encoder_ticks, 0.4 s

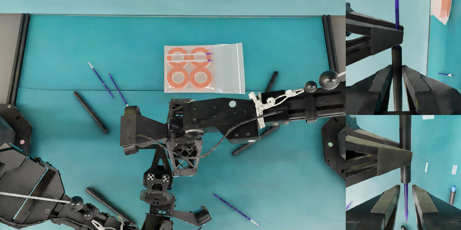R joints 3 19 0 0 65 -2, -19 -2 108, 0 12 -99, 100 6 1, 12. L joints -29 46 -2 74 106 -44, -30 32 103, 99 -11 1, 1 4 -100, 9. Camera -167 7 801, 30 0 -95, 1 -100 0
2082,2261,2046,2054,2783,2029,12,1714,2576,2021,2887,3258,1545,9

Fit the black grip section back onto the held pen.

2028,2245,2019,2060,2830,1977,20,1714,2576,2021,2887,3259,1545,0
